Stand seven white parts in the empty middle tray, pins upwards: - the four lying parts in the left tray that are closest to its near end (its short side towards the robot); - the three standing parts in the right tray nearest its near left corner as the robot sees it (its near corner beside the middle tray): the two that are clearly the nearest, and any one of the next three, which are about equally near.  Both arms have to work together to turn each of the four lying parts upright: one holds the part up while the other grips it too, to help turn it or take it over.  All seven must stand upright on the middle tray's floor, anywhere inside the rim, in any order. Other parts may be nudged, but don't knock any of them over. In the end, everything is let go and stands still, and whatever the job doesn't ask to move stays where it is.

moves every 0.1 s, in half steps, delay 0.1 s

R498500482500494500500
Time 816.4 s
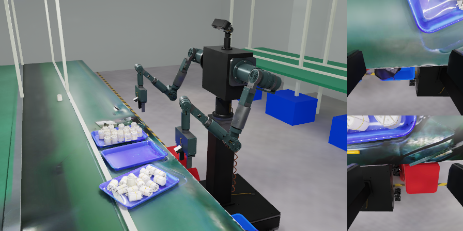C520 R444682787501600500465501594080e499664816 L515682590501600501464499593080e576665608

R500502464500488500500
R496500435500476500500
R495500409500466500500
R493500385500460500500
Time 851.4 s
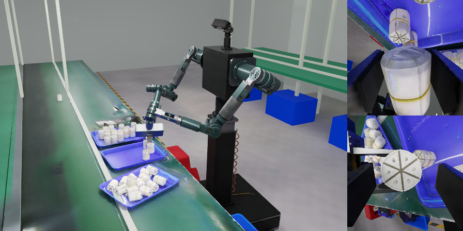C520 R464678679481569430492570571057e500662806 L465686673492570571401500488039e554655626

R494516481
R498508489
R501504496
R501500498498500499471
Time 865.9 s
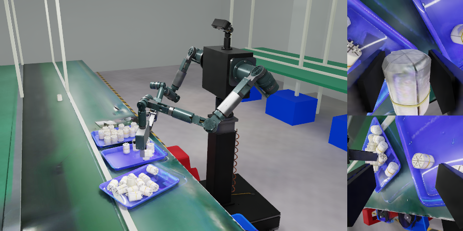C520 R466673683474567430490570571057e504665806 L461689632498598519503481598038e544638603

L507492579536410477490e516548557
L508500584536410471490
Re488494504 L509502580538414465490
Re487494506 L508500582538418461490
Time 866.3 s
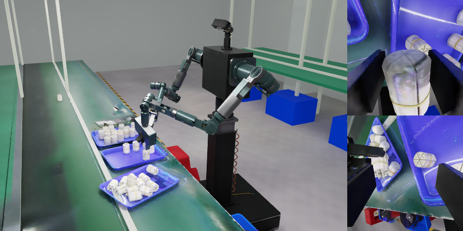C520 R466673683474566430491571570057e505665807 L463687649495590543436464568038e547646614

L509500576537424458490
L508498571535434457490e519524524
L506498564532440459490e520520509
L507502545524454464490
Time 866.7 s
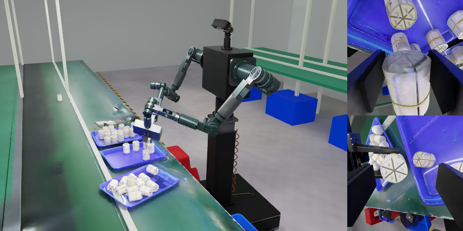C520 R466673683474566430491571570057e504665807 L464686666493578562403480514038e551652624

L506502541522464470490
L503500527513478481490e510508489
Re487494506 L503500514505490491490e508504467
Re488494504 L503502503
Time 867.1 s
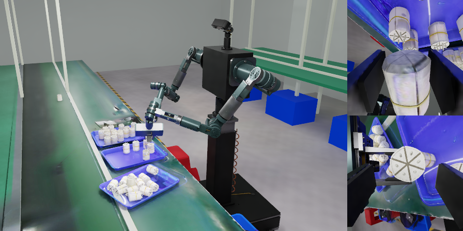C520 R466673683474566430491571570057e503665807 L465686673492570571401499490038e554655626

hold
hold
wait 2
R496508492501496496500
R492516486503492492500
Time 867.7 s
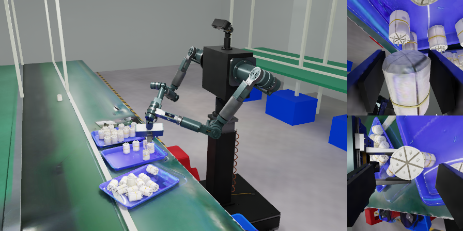C520 R466674682475567430491571570057e502664808 L465686673492571570401500488038e554655624

R489524479503492492500
R489528472500494494500
R492524476
R494518481
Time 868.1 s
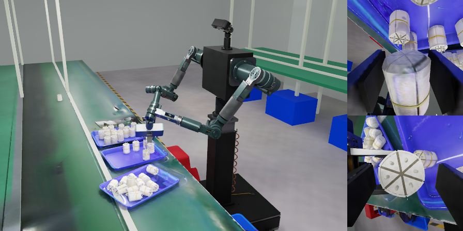C520 R464679678481569430491570571057e500663805 L465686673492571570401500488038e554655624

R498510489
R501502496
R500500500500500500471
R501500498500500500471
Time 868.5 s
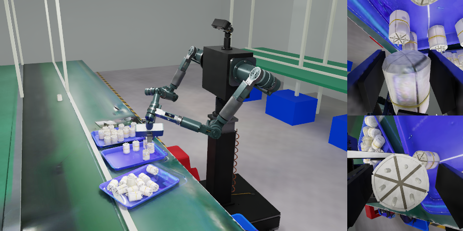C520 R464681676482568429492571570048e501663804 L465686673492571570401500488038e554655624

R500502500503500499490
R500502500500500500493
R500500500500500500493
R500500500501500498493
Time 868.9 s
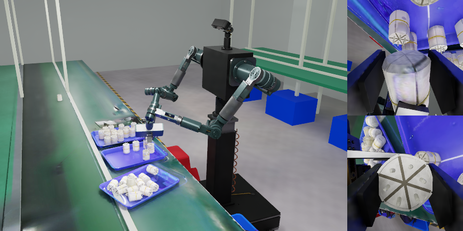C520 R464681676482568429491570570036e500662803 L465686673492571570401500488038e554655624

hold
hold
hold
L501500498500500500520
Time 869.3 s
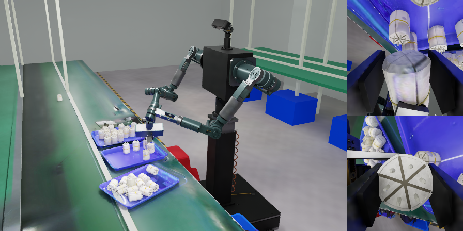C520 R464681676482568429491570570036e500662803 L465686673492571570401501488038e554655623

L501498498500500500520
L501492492501500498507e500494466
L501488485e499492455
L502476465497502503500
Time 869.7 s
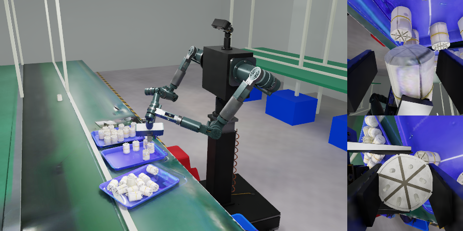C520 R464681676482569429491570571036e500662803 L466685673493570571401501489057e554654620

L504462455495506507500
R496500501507500505490 L503464450489518517500
R493500502512498507490 L504472448483530528500e492476446
R491498501518496509490 L504486453477544534500e490470445
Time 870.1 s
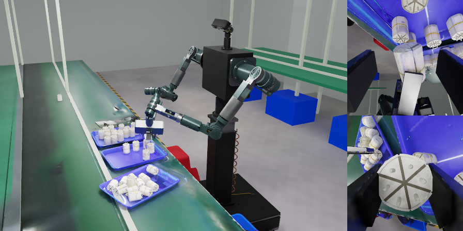C520 R463681676481572433490567574036e498660801 L467678662493574567401487503057e552651611

R486498503524496511490 L502498454471552538500
R482500502529496513490 L502500454468562541500
R480500501533494514490 L504500453465572543500
R480512501536492513490 L502502448464580540500
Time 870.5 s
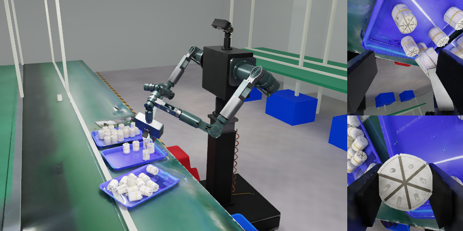C520 R460682678477582447483550585036e493655794 L467678654495584553418466546057e550645603

R478528503538492514490 L502506448463584538500
R480540503538492512490 L503520446464588534500
R482544502535492510490 L505534446464590527500e494480481
R485548501531494509490 L505548446467588520500e494484487
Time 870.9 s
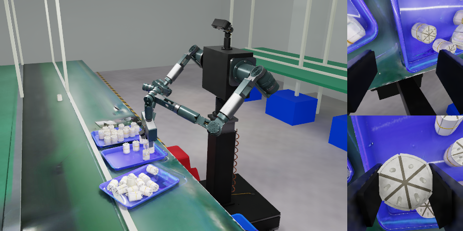C520 R455689679471591470475523594036e490646782 L468681643497595531477469592057e548637596

R487548502529494508490 L504554453469584514500
R489540502521494506490 L504556455471574509500
R492530499516496504490 L504556459475570506500
R498516499510498502490 L503552467480556501500
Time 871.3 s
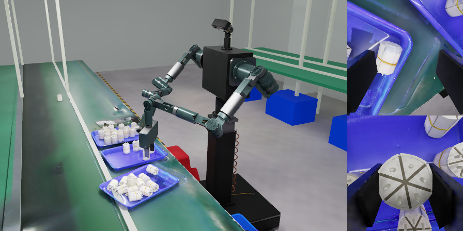C520 R452699680467594487470503595036e490641774 L469693633499599511540491591057e547635593

L504548476485542499500e503518516
L502534484492524499500e507528522
L504526499498510499500
L502514501
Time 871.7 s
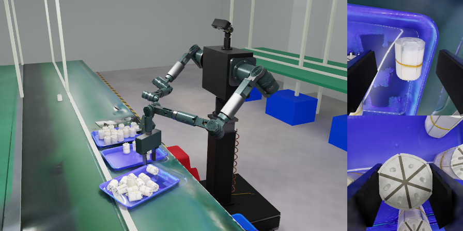C520 R452700680467594489470500595036e491639771 L469701628500600501563499578057e547637595

Re490490505 L501506498
Re490490505 Le502510511
R495500502 Le502510511
hold
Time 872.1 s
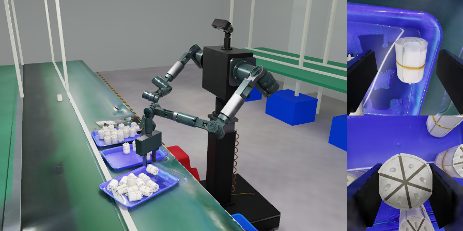C520 R452700679467594489469500595036e490638771 L469703627500600500564500577057e548638596

hold
hold
hold
hold
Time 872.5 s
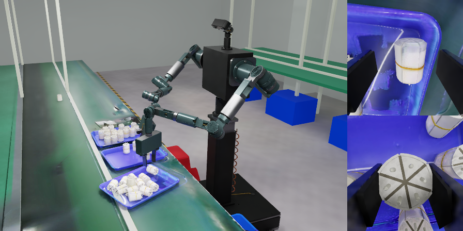C520 R452700680466594489469500595036e490638771 L469703627500600500564500577057e548639596

hold
R500508500 L503506503500502500492
R500516500 L505514504500506500492
R502524501 L505522504498506499500
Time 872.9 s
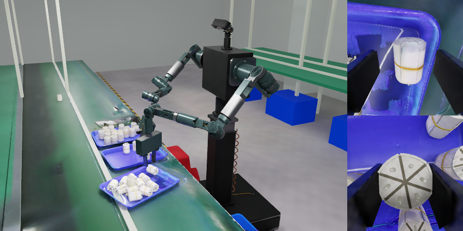C520 R452701679466594489469500595036e490638771 L469704628500600501564499576052e548639596

R503532499 L505526504498504499500
R502528501 L502522501e507518515
R502522501 L499518497e506518517
R500512500 L495510496
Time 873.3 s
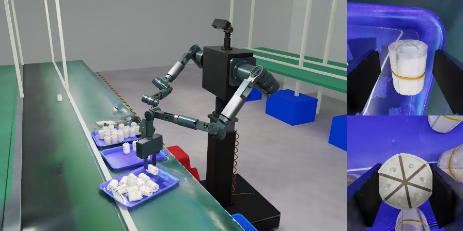C520 R451706680466594489469500595036e491639772 L470708628500600499567500574050e549641598

R500504500 L491502490
R500502500500500500522 L488500487
R500502500500500500522 L488500487
R502492501498500499508e488494509 L494510494
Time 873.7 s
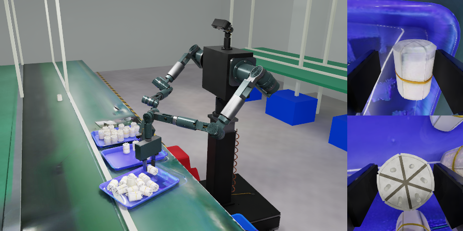C520 R451707680466594489469500595053e491640772 L468710626501600499567500574050e549641599

R504482499496502501500e484494513 L498520499
R506456502487504500500 L500520500
R509436503482504498500 L500518500
R511420506475506497500 L500510500
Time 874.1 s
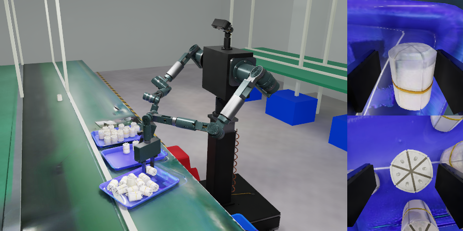C520 R453698679467592482471509595057e488640777 L467713625500600500566500575050e548641599

R518410504472508496500
R519412505468508495500 L500502500500500500478
R521418508464508493500 L500502500500500500478
R523438508462508493500 L500500500500500500491
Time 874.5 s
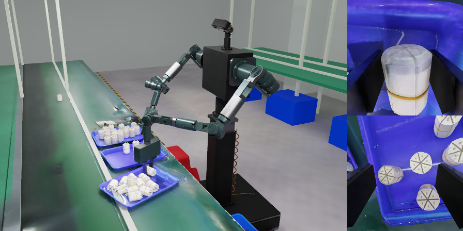C520 R457681680469588464477529593057e485644787 L467713625500600500566500575038e548642600

R523458508463508491500e523550559 L500502500500500500491
R521480508465508491500e534554557 L500502500500500500491
R521500508467508490500
R521504508472506490500
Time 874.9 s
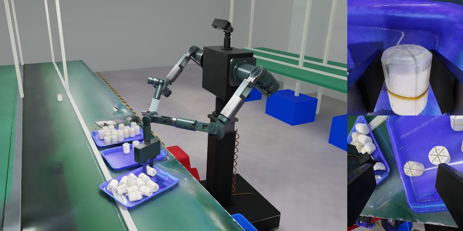C520 R462673681471576442485556582057e489653799 L467713625500600500566500575037e548642600

R519504507476504491500
R514504507481502493500 L500484500
R509504505487502495500 L501470503502498501490
R503504503494502498500 L498444510506484500490e499502504
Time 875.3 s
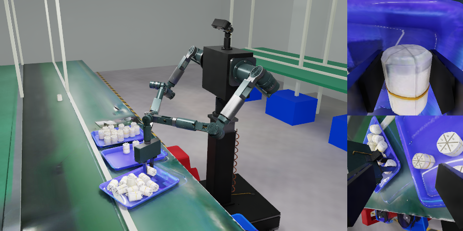C520 R466674682474567431490569571057e495660809 L468712626501600500567500575037e548642600

R502502501 L498426518510470502490e497500509
L495418532515454501490
L498416542520442499490
L494428551525430494490
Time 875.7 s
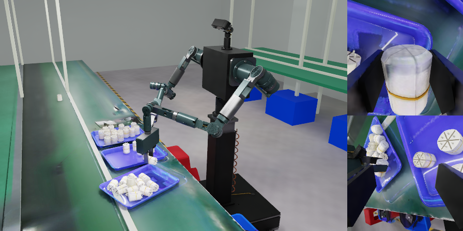C520 R466674682474567430491570570057e496660810 L468697630500600508543492590037e548642602

L494446557529420491490
L496472564531414484490
L499492568534412478490
L498498570534410472490
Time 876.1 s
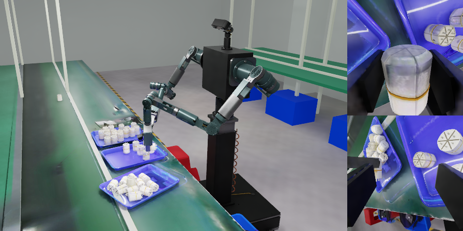C520 R466674682474567430491570570057e496660810 L466687643497596529481471594037e548645610

L497500571538410467490
Re491494507 L498500570537416462490
Re489492507 L498498570537418458490e514520533
L498498565535426457490e512514519
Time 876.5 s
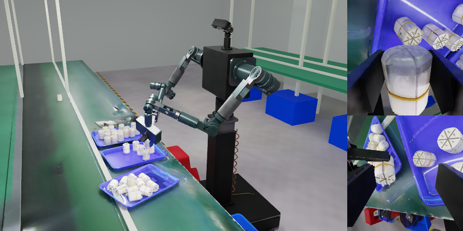C520 R466674682474567430491571570057e496660810 L466686658494586551421465550037e550652623

L500500553530436458490
L500500547527446461490
L499500544526456465490e509508512
L499500532518470473490e507504488
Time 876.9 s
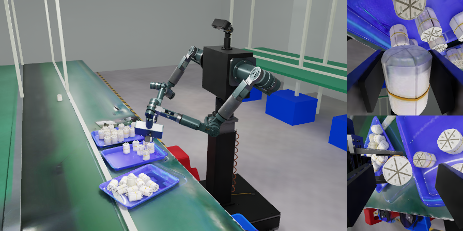C520 R466674682474566430491571570057e495660811 L465685670492574566401488501037e553654628

L501502515509480480490
L500500506505490491490
Le502502488
Le500500487
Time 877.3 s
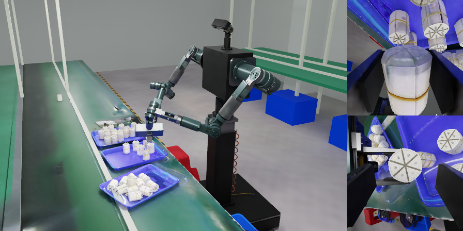C520 R466674682474566430491570570057e495660811 L465686673492570571401500488037e554655628

hold
hold
hold
R498506495
R496514488
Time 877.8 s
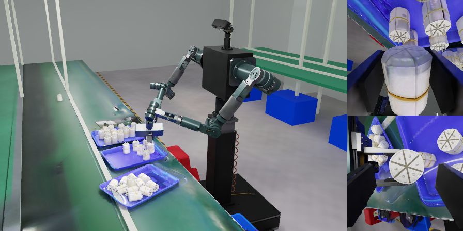C520 R466674682474567430491570570057e495660810 L465686673492570571401500489037e554655627

R495522479
R493526472
R494522476
R496516482
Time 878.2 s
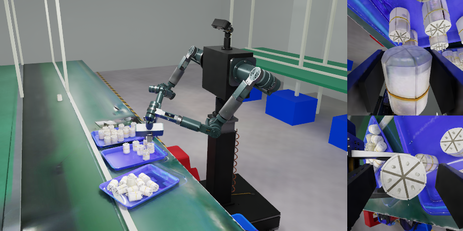C520 R464679678474567430492570570057e496660808 L465686673492570571401500489037e554655627

R497508490
hold
R500502500500500500471
R500500500498500499471
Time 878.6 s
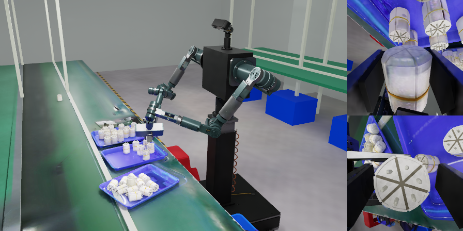C520 R464681676474567430492570570048e496660807 L465686673492570571401500489037e554655627

R500500500500500500490
R498500499500500500492
R501500498500500500492
R500502500500500500492
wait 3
L500498500500500500520
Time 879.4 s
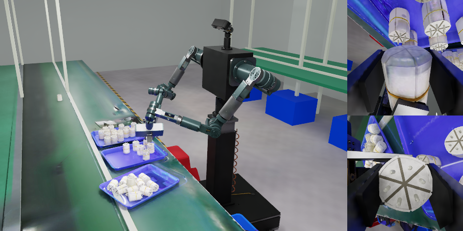C520 R464681676474566430491571570036e496660806 L465686673492570571401500488037e554655626

L500498500500500500520
L500492494500500500508e501496462
L501488485e500494449
R502500501 L515476454496500501500
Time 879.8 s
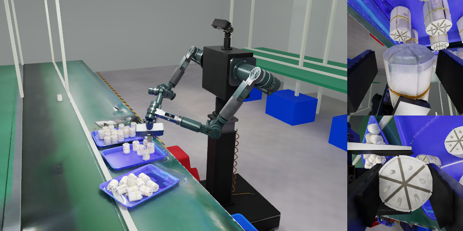C520 R464681676474566430491571570036e496660806 L466685672492570571401501488057e554655622

R502502501504500501490 L525462430494500500500
R514526497533488514490 L548468403488500498500
R531546492561478524490 L568476384482500498500e539510429
R540554483580468527490 L565492398481498499500e542512437
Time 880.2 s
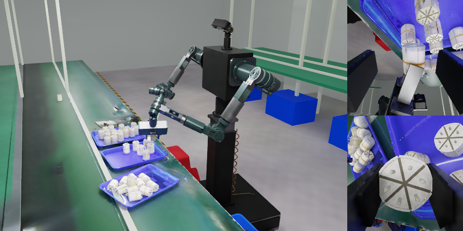C520 R466686676473577441483556581036e495656799 L473678656493575566401500489057e557655613

R547564481590460527490 L556502416484498498500
R536550483564468517490 L534504455492500499500
R522536487538482507490 L509502486
R508520496518492504490 L503502497
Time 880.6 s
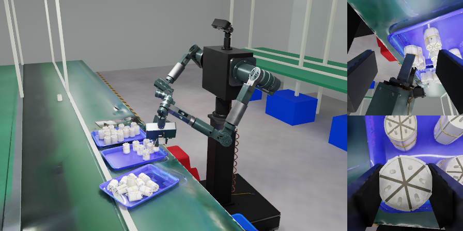C520 R473699674470593480458505591036e493643773 L483678642493581559401500488057e564657604

R505502498
hold
hold
hold
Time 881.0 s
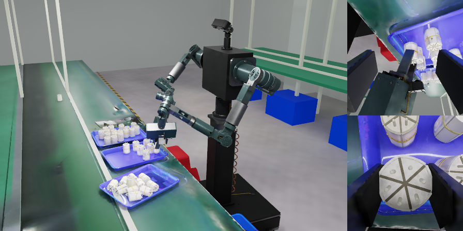C520 R474700673469594484456501590036e494641770 L483678642493580559401500488057e564657604

R499508502
R500514500
R500524500
R499532502
R501528503
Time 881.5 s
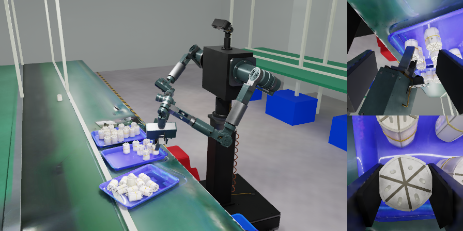C520 R474704673469594484456501590036e495642770 L483678642493580559401500488057e564657604

R501520503
R500510500
R500504500
R499502502500502500522
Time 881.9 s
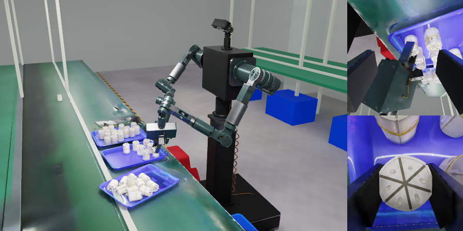C520 R474707673469594484456500590036e496643770 L483678642493580559401500488057e564657604

R499502502500502500522
R500492500500500500508e490488498
R500482500e486484497
R496456501
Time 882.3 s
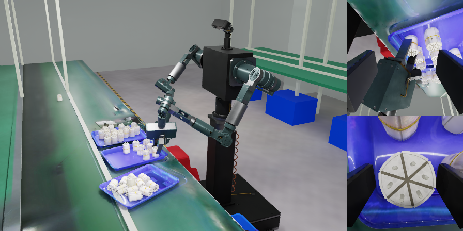C520 R474706673469594484455501590058e495642770 L483678642493580559401500488057e564657604

R500434500
R494418506
R489412517
R475418544501500498500
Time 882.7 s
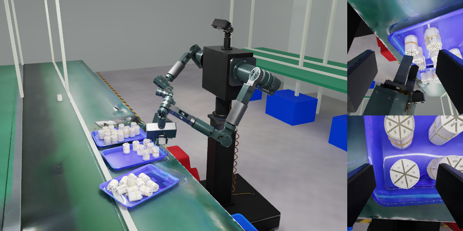C520 R474692675469594484455500589058e490638771 L483678642493580559401500488057e564657604

R465428566
R453454589501502498500
R446476606
R442494619503502499500
